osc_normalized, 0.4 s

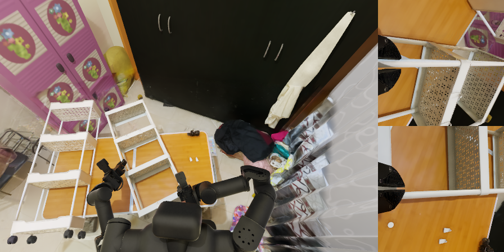R 289 11 248, 43 22 -88, 43 -90 -1, 3. L 463 414 187, 74 5 -67, 41 -82 39, 14. Camera 26 -34 1446, 50 0 -87, 1 -100 0

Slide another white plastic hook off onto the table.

[0.212, -0.106, 0.008, -0.007, -0.015, -0.036, 1.00, 0.000, 0.000, 0.000, 0.000, 0.000, 0.000, 1.00]
